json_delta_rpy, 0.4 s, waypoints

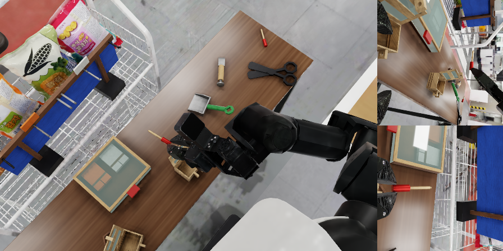R 401 -163 163, 68 8 -73, 14 -99 2, 11. L 279 91 78, 51 -80 -31, -85 -53 0, 80. Camera 169 43 1054, 24 -29 -93, -76 -65 0

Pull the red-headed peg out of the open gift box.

{"right": {"position": {"x": -25.9, "y": 87.9, "z": -90.0}, "rotation": {"roll": 0.7, "pitch": 1.3, "yaw": -37.6}, "grip": 0.00}, "left": {"position": {"x": 20.8, "y": 76.9, "z": -17.7}, "rotation": {"roll": 2.2, "pitch": 1.1, "yaw": -8.6}}}
